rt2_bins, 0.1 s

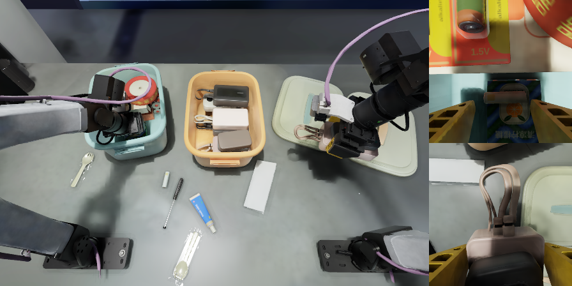R 255 -258 183, 13 20 -97, 95 -30 7, 73. L 362 309 48, 47 10 -88, 22 -98 0, 60. Camera -8 23 608, 49 1 -87, 1 -100 0

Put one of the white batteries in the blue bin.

0 121 107 126 128 128 118 167 120 124 147 128 128 124 101
